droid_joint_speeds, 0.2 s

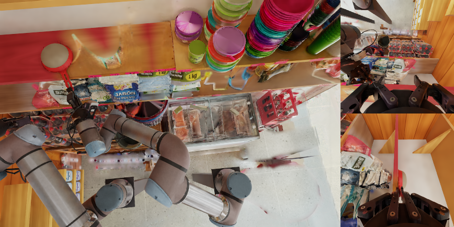R joints 148 -41 69 -208 -125 90, 483 433 376, 92 39 0, 0 0 100, 8. L joints 123 -109 100 -107 -105 28, 347 603 452, 50 -1 -87, -2 100 -2, 88. Camera 85 14 1264, 27 -2 -96, -9 -100 0

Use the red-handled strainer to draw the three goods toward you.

[0.04, -0.23, 0.19, 0.06, -0.01, 0.00, 1.00, 0.00, 0.00, 0.00, 0.00, 0.00, 0.00, 0.00]
